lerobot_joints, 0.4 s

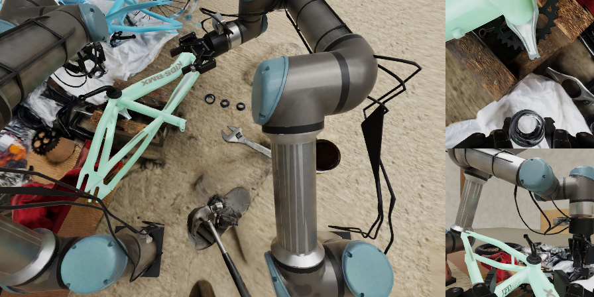R joints 99 -34 48 -14 -24 0, 560 166 220, -54 84 0, 84 54 -1, 75. L joints 95 -69 95 -116 -90 -28, 592 479 135, 0 0 -100, -54 84 0, 44. Camera 86 7 762, 33 2 -94, 2 -100 -1
{"right_j1.pos": 98.9, "right_j2.pos": -33.8, "right_j3.pos": 47.8, "right_j4.pos": -13.8, "right_j5.pos": -24.4, "right_j6.pos": 0.1, "right_grip.pos": 86, "left_j1.pos": 94.7, "left_j2.pos": -68.7, "left_j3.pos": 95.2, "left_j4.pos": -116.3, "left_j5.pos": -90.2, "left_j6.pos": -28.0, "left_grip.pos": 51}

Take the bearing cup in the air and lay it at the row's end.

{"right_j1.pos": 98.9, "right_j2.pos": -33.8, "right_j3.pos": 47.8, "right_j4.pos": -13.8, "right_j5.pos": -24.4, "right_j6.pos": 0.1, "right_grip.pos": 85, "left_j1.pos": 81.5, "left_j2.pos": -76.0, "left_j3.pos": 93.7, "left_j4.pos": -107.4, "left_j5.pos": -90.2, "left_j6.pos": -41.2, "left_grip.pos": 5}
